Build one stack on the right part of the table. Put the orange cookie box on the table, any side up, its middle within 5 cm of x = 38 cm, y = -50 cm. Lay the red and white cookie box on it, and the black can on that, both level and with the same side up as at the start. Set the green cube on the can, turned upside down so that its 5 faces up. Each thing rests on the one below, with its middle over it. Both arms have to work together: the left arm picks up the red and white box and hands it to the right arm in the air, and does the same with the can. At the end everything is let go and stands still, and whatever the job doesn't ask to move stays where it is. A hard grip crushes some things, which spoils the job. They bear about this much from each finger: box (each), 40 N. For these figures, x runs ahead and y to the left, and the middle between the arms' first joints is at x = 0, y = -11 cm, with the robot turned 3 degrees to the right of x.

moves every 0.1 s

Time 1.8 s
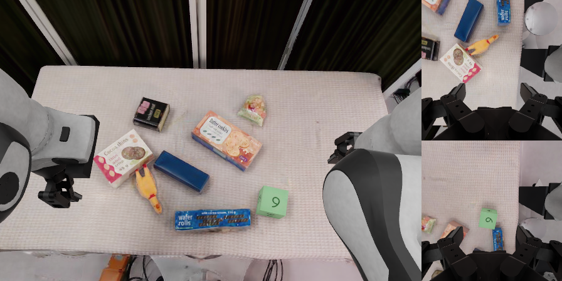C568 R564643285499600499497499400085e560558168 L441643289503600499499499400085e434558172

R490507509501502501463
R481514519502504503463
R471521527502506504466
R473521523501506503475
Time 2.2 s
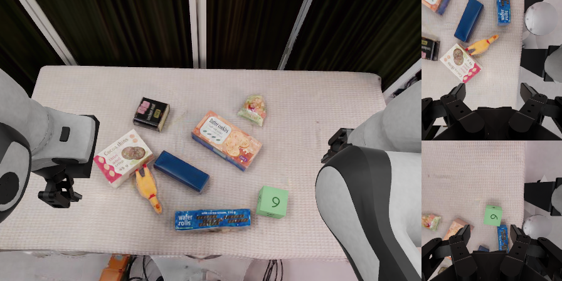C568 R560644289497600502495502400059e560557170 L441643289503600499499499400085e434558172

R470525525500506504484
R468525528501507504494
R465526532501508505500
R471521525501507504500
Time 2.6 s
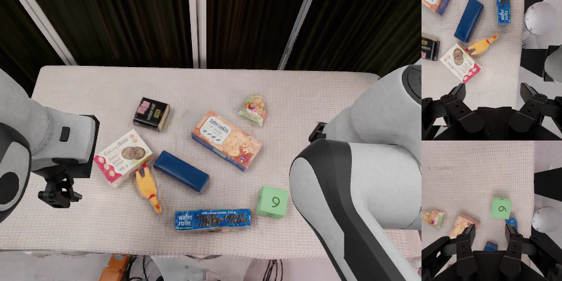C568 R553651296494600504489504401048e560554178 L441643289503600499499499400085e434558172

R470522527500507504500
R469522529501507505500
R465524533501508506500
R471521527500507505500
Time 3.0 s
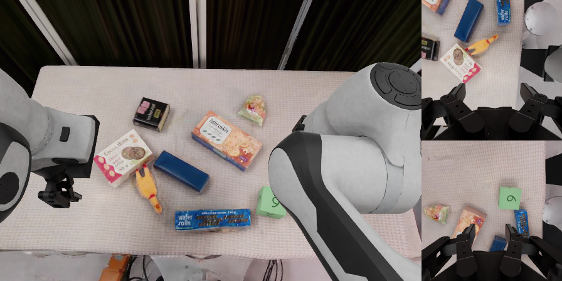C568 R545656303490599507483505402048e560551187 L441643289503600499499499400085e434558172

R469523528500507505500
R468524531500507505500
R464525534501508505500
R469522528500507505500
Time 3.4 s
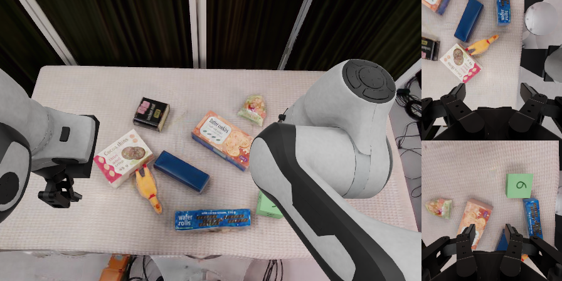C568 R538661310487599509478506403048e559550197 L441643289503600499499499400085e434558172

R468523529500507505500
R467524531501507505500
R464526534501508506500
R470523527500507505500
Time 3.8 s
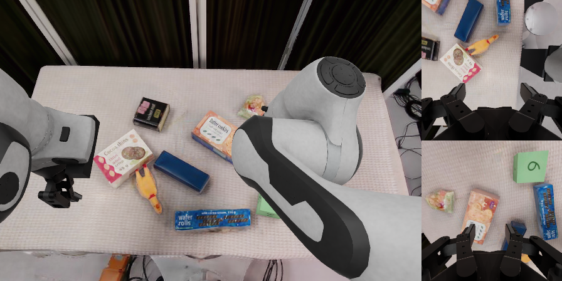C568 R530666317484598512472507404048e558550208 L441643289503600499499499400085e434558172

R469524528500507505500
R468525531500507506500
R464526534501508506500
R469523528500507505500
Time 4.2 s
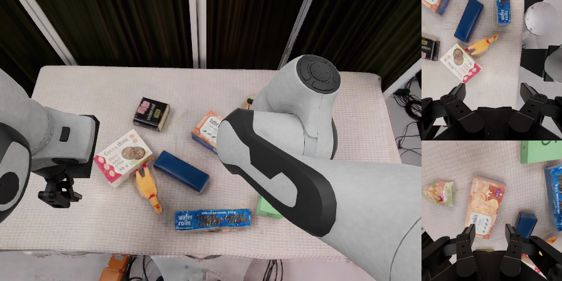C568 R523672325481597514466507406048e556551218 L441643289503600499499499400085e434558172

R468525529500507506500
R466526531500508506500
R464527534501508507500
R469524528501507505500
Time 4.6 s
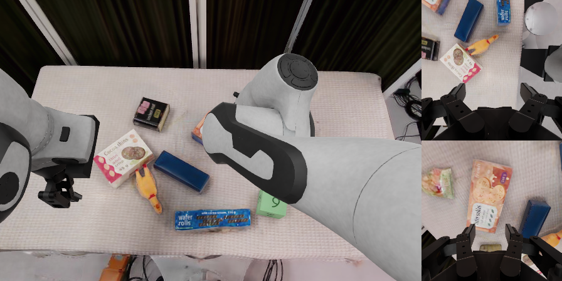C568 R515677332477596516461506408048e554554228 L441643290503600499499499400085e434558172

R468525529500507506500
R467526531500508506500
R464527535501508507500
R469524529501507506500
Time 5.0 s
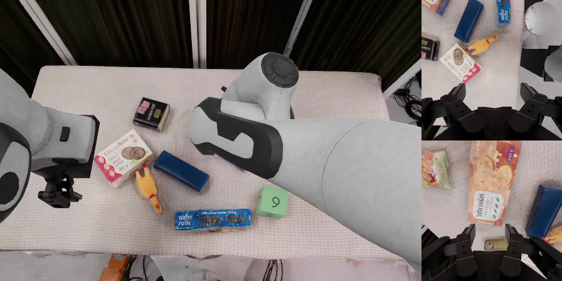C568 R507682339474595518456505411048e552558238 L441643290503600499499499400085e434558172

R468526530500507506500
R467526531500507506500
R465526533501508506500
R469523529501507506500
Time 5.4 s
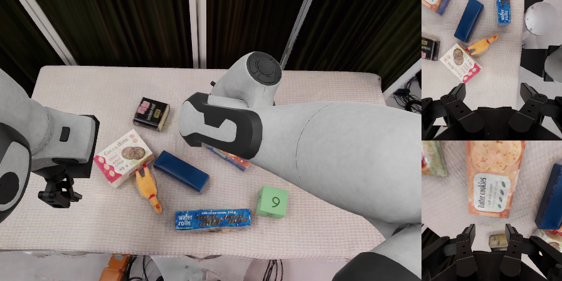C568 R500688346471593521451504413048e550563247 L441643290503600499499499400085e434558172

R472523526500506505500
R475521523500506505500
R478518522500506505500
R479516520501505504500
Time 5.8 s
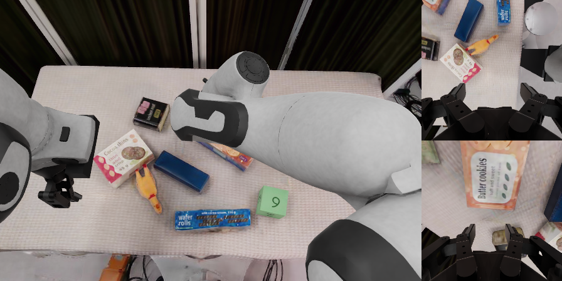C568 R494692352468592522448502415048e548568253 L441643290503600499499499400085e434558172

R481514517501505504500
R483512514500504503500
R485511512500504503500
R486511512500504503500
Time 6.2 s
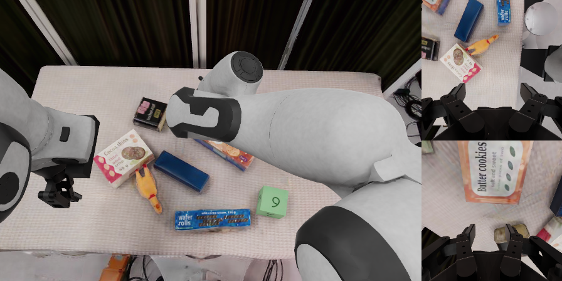C568 R491694355467592522446501416048e546570256 L441643290503600499499499400085e434558172

R487511511500504503500
R487511511501504503500
R489510509501503502500
R490508507500503502500
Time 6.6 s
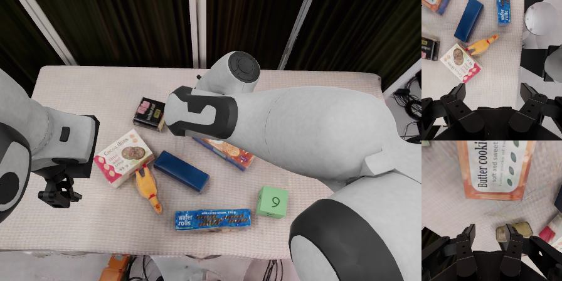C568 R489696356466591523445501417048e546572258 L441643290503600499499499400085e434558172

R492507505500503502500
R493505505500502502500
R494505504
R494505503
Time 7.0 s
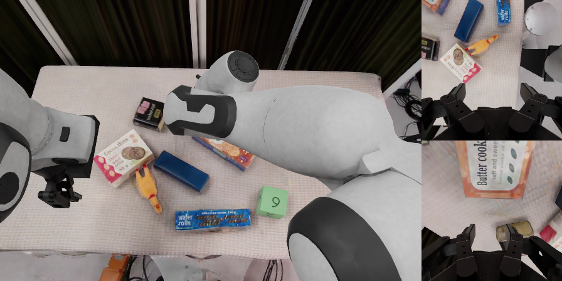C568 R489696357466591523444500417048e546573259 L441643290503600499499499400085e434558172

R495505503
R496505502
R498503502
hold
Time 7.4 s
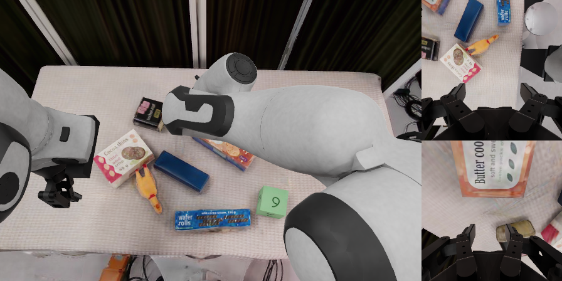C568 R488698358465591524443500418048e545574260 L441643290503600499499499400085e434558172

hold
R500498500
R500498499
R500499498
R501499498
R501499498
R501499498
R501499498
R501499498
R501514499
R501529499
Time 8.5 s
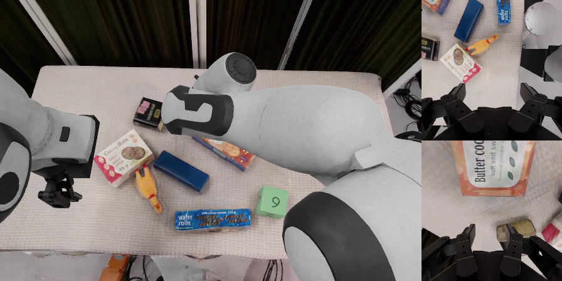C568 R487698358465591524443500418048e545575261 L441643290503600499499499400085e434558172

R501531499
R501536499500500499500
R502536499
R504528497
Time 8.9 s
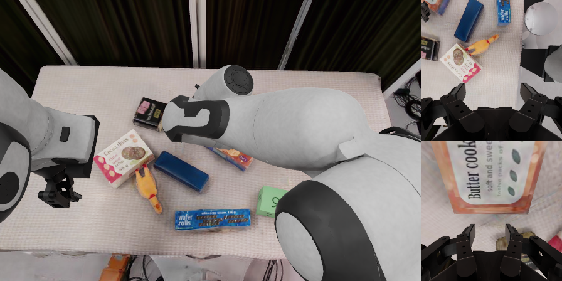C568 R488707356466591524442500419048e544579264 L441643290503600499499499400085e434558172

R506522494
R511513491
R517506488
R525502484
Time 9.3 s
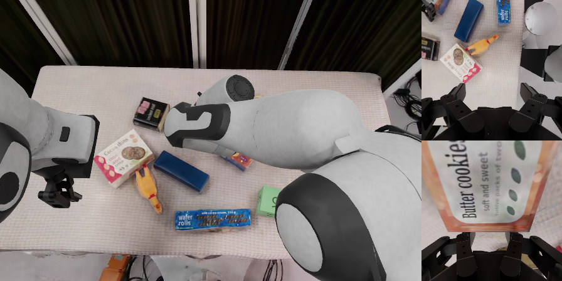C568 R490712354466591524442500419048e546580266 L441643290503600499499499400085e434558172

R530500480
R537500473
R542501467
R543501461499494499500
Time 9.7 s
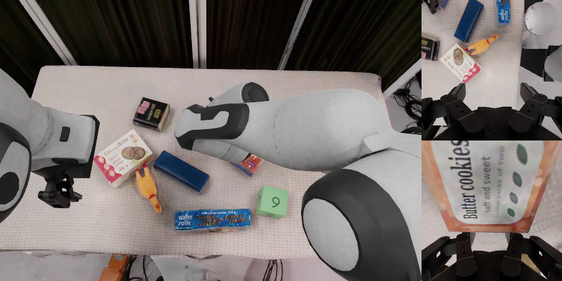C568 R498711350465590525442500419048e553578265 L441643290503600499499499400085e434558172

R542502456499491499500
R541503453499487499500
R540503452499485499500
R540504452499484498500
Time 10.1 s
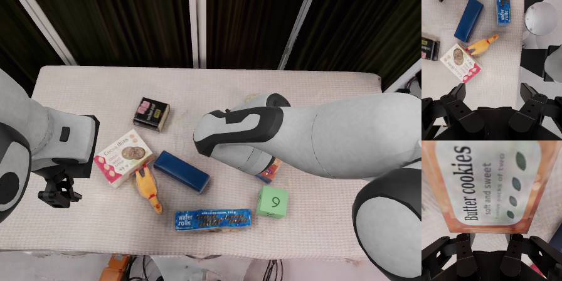C568 R508711341462590522450500413048e563574262 L441643290503600499499499400085e434558172

R540503453499483498500
R540503453498482496500
R541503453496482494500
R543503455494481489500
